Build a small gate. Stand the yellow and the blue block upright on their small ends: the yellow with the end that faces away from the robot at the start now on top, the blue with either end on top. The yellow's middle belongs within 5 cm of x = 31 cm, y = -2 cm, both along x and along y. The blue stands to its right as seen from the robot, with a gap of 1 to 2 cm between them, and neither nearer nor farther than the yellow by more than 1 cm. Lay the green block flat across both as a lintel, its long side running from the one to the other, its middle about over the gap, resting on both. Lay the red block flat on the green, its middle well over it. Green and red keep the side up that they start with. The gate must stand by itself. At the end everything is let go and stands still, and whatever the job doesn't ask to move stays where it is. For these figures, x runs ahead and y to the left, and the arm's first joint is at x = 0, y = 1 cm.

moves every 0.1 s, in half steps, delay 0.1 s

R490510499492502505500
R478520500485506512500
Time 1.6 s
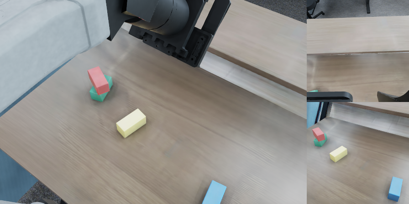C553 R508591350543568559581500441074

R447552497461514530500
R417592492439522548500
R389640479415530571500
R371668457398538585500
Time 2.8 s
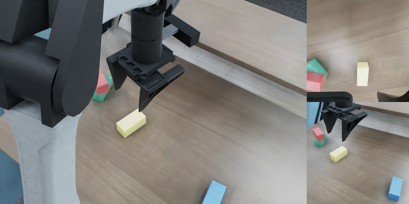C553 R483629352495600495567500426074

R481528472485506514500
R481528472485504512500
R481526474485504512500
R483526474485504512500
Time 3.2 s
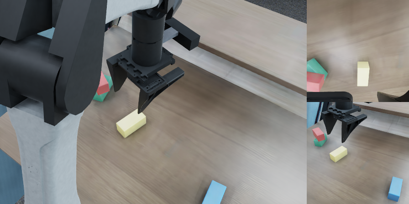C553 R483629351493600494567501426074

R486522477487504509500
R490516483491502507500
R495506492494502505500
hold
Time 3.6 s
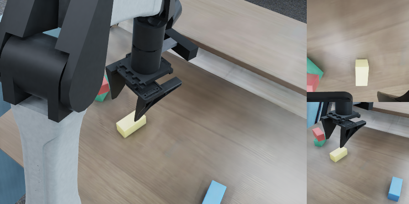C553 R481632349489599490566500425074

hold
hold
R500496500
R500496500
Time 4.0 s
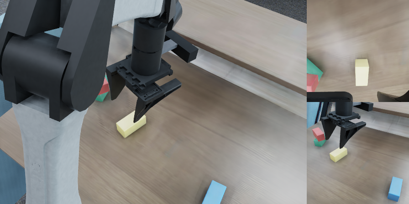C553 R481633348488599489566499425074

R502496502
R502496502
R502496504
R502498504
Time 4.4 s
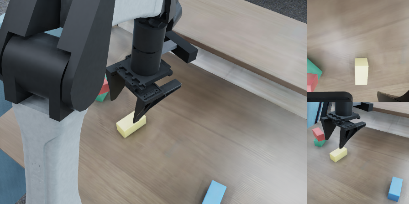C553 R481632348488599488566499425074

R502498504
R506498499496500504500
R508498495491502511500
R512514495487502515500
R509532491488500517500
R507550493491496513500
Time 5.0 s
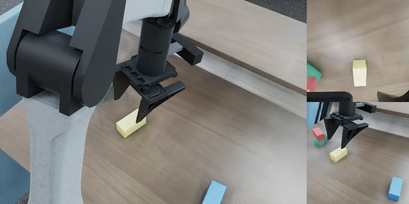C553 R483634348482597484563498422074

R506560501497494508500
R507560507500494504500
R507560511504494502500
R507548509506494499500
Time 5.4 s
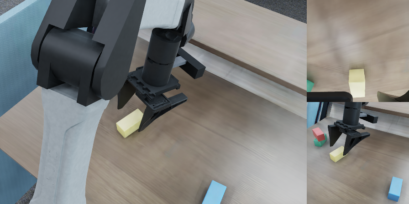C553 R484642348479596480563498422074

R504536504506494499500
R502524500504494500500
R502520498502494502500
R500518496
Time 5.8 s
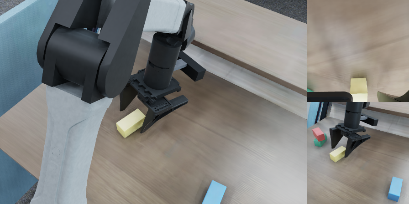C553 R484644349479596481563498422074

R500518496
R500514496
R500512496
R498510496
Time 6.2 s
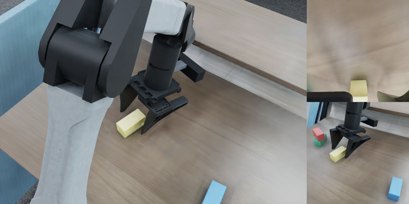C553 R484646349479596481564499424074

R500506498
hold
hold
hold
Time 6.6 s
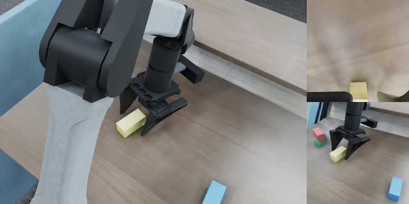C553 R484646349479596482565500424074

hold
R500500498500502500460
R500500500500502500460
R500498500500502500460
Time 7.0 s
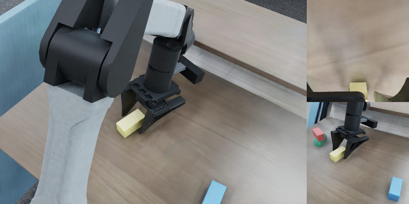C553 R484646348479596481565500424033

R500498502500500498462
R500498502500500498474
R500498502500500498475
R500498502500500498475
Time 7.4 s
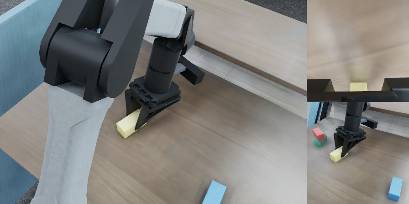C553 R484646348478596482565500424026

R500498502500500498475
R500488502
R502478502
R504448500504500496490
R508420499507500491490
R520398500520496478490
R532384503532494463490
R548402499549490445490
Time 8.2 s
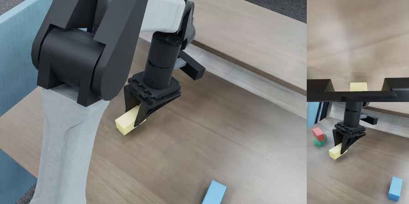C553 R486635349487599492565502424026

R557436490556486434490
R567472487561484425490
R581486504568484421490
R593484521578482416490
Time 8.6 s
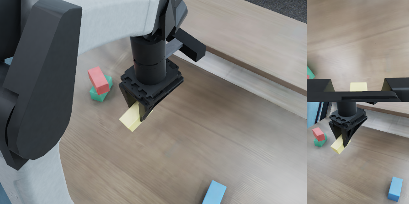C553 R489632342512598514570502429026

R600474532586482413490
R604464538588484415490
R603456540588486417490
R593456543581486425490
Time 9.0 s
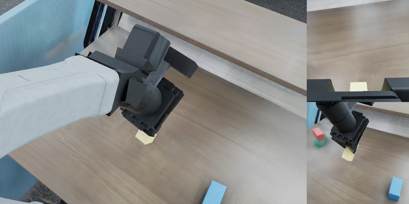C553 R499636340540578549575502434026

R581458544578486432490
R565462546568484441490
R553464545561484448490
R541466544552484455490
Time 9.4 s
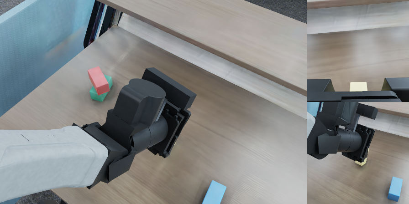C553 R508640341554550568577502437026

R529476533541486464490
R516478522527488473490
R507482513518492482490
R501486508511494489490
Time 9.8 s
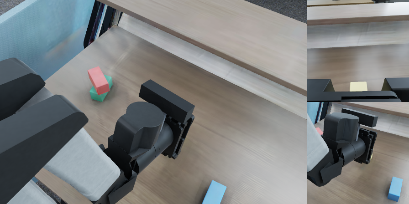C553 R512640344556532576580501440026

R501490506507496491490
R500492504505496493490
R500496502503496494490
R500496502503496494490
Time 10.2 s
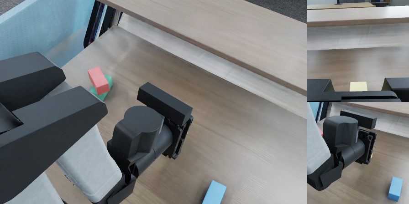C553 R512641345556529577580501441026

R500496500
R498496500
R498496498
R498496498
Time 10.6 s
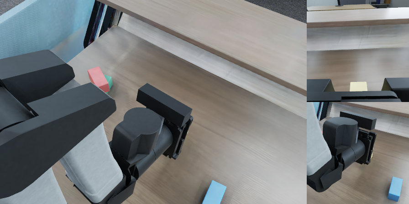C553 R512641345556528578581501441026

R498496500
R500496500
R500496500
R500496500
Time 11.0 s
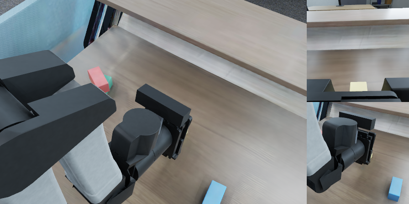C553 R512640345556528578581500442026

hold
R502496502
R502496502
hold
R502496502500500500523
R502496502500500500523
R502496502500500500523
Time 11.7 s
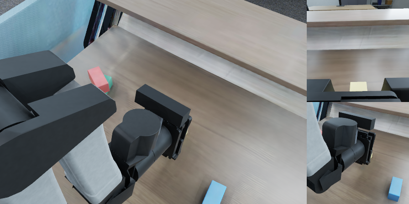C553 R512640345556528578582500442045

hold
hold
hold
R500504500
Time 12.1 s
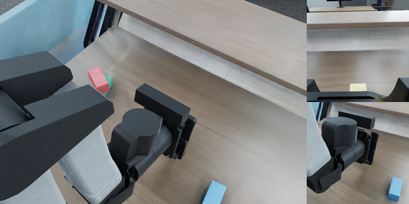C553 R512640345556527578582500442049

R500504500
R500494500498500502526
R502482502500500500526
R502452504502500500515
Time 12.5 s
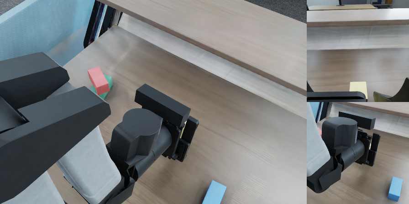C553 R512638345556527578582500442076

R502436504
R502432496492500505500
R501450488483500514500
R501494466463498530500
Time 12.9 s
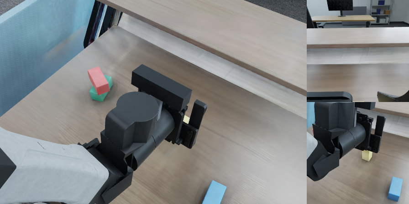C553 R515619346557520579581498442074

R501530450448496541500
R501556432431494553500
R494564422423490558500
R491564410416488565500
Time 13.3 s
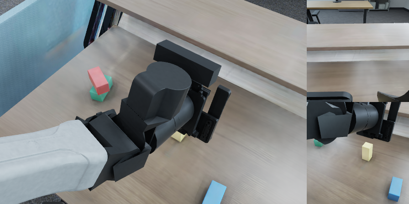C553 R520617339554544572581497441074

R486566401409486570500
R483564391403484572500
R480556385401484572500
R482550377401486570500
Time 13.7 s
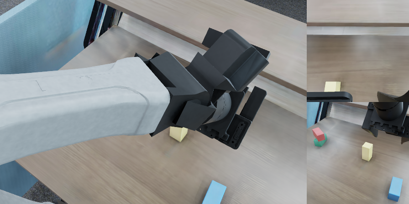C553 R525621328532582548584499446074

R485542369396488567500
R485548373403488558500
R486552383413488551500
R484548405431490537500
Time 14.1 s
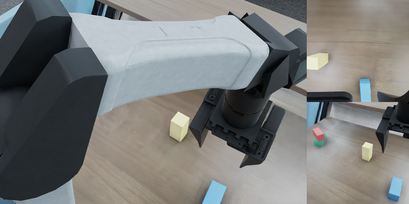C553 R526627314503599510587503450074

R493540426446492526500
R499522454465494512500
R509510473478496504500
R512506483486498499500
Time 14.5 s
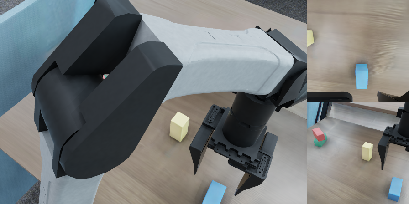C553 R524630307491599491588504452074

R513508489490498497500
R511510489490498499500
R511510491490498499500
R509510493492498499500
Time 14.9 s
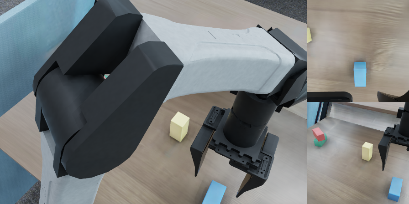C553 R525631306492599488588502453074

R508508495
R506502499
R504502502
R502502504
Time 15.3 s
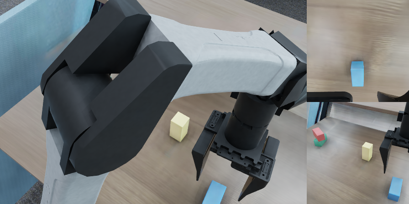C553 R525631305492599486588501453074

R502502504
R502502504
R500502504
hold
R501516506492500505500
R501532510485500510500
R501554510481500510500
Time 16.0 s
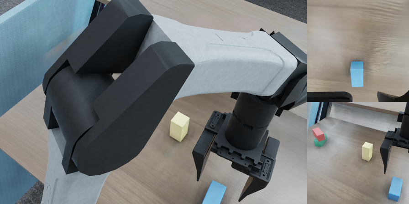C553 R526635305489598482589502454074

R497564512481500510500
R497558508488504503500
R503552506494506497500
R504534504497506494483
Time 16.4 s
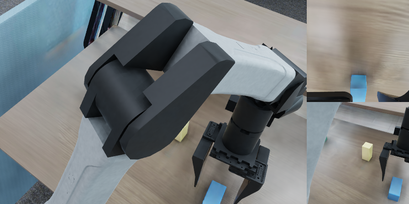C553 R526643306485596476589503455074

R498524500498504496483
R490518497498504498494
R487514495496504500508
R485512495
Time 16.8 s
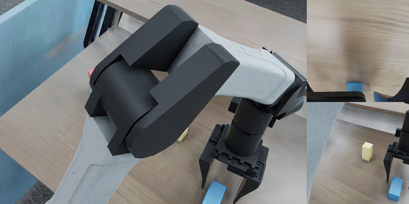C553 R528645307487597477589501455055

R485510495
R485510495
R485508495
R490506499
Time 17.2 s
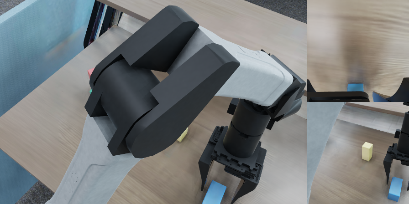C553 R526646306487596476588501453056

R496502500
hold
hold
hold
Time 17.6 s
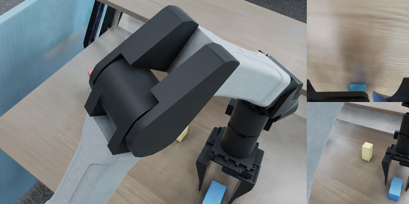C553 R526646307487596476588500453056

R500500500500500500460
R500500500500500500460
R500500500500500500460
R500500500502500500475
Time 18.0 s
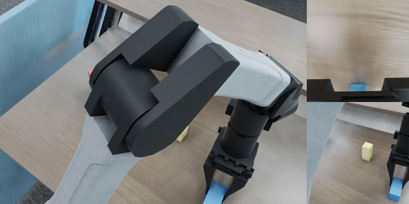C553 R526646307487596475588500453026

R500500500500500500475
R500500500500500500475
R500490500
R500480500
R498452502504500500490
R498422504508500497490
R498398518525502487490
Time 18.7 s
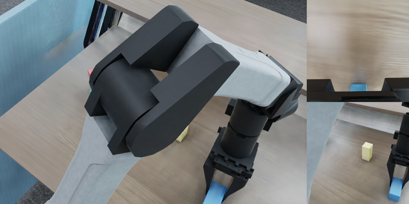C553 R525644306486596475588501453026

R501378534542504476490
R499390552565506463490
R488420563580506460490
R481460572590506457490
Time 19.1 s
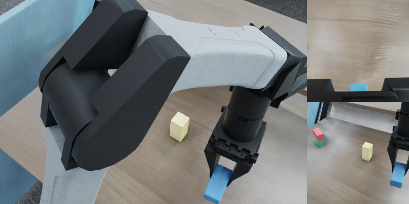C553 R524630311502600496587497451026

R490480583598506452490
R508482598603506443490
R521470608608506437490
R531458611606506435490
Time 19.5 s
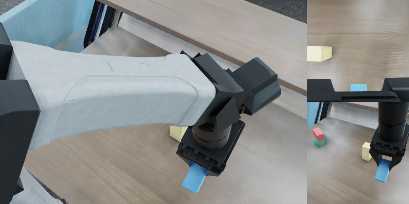C553 R517634317522591535585500447026

R535450609602506433490
R538450599592504438490
R535450589585502441490
R534454579573500446490
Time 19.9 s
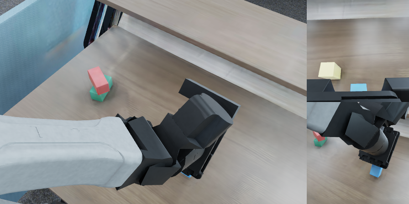C553 R517639327545564563581502441026

R527460572563498451490
R520472558550496461490
R511482545541498470490
R503486530528496481490
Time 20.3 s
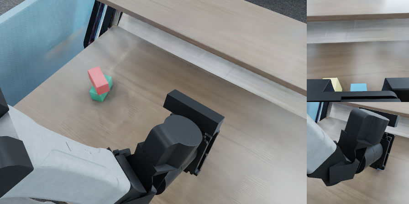C553 R521639335556536575580499440026

R498488518517496488490
R497492510510498495490
R497496508506496497490
R497500506504496498490
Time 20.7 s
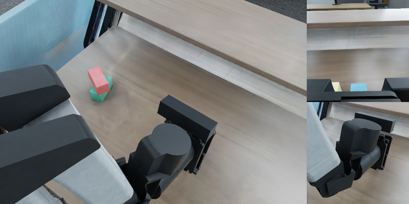C553 R521639337557529577580500440026

R496502504
R496502504
R494502503
R492502503
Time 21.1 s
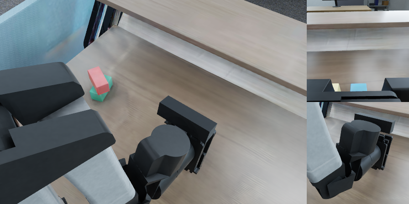C553 R522639337558527577580499440026

R492502503
R492502503
R492502503
R494502503
R494502503
R494502503
R494502501
R496502500
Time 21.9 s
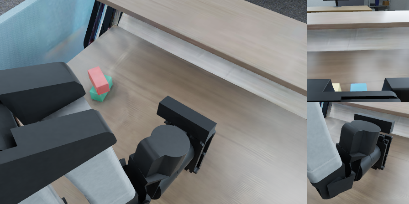C553 R521639337557527578581500441026

hold
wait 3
R498500500
R500498500
R498494500
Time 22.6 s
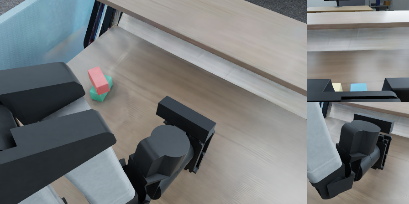C553 R521639337556528578581500442026

R498492500
R498492502
R498492502
R500496502
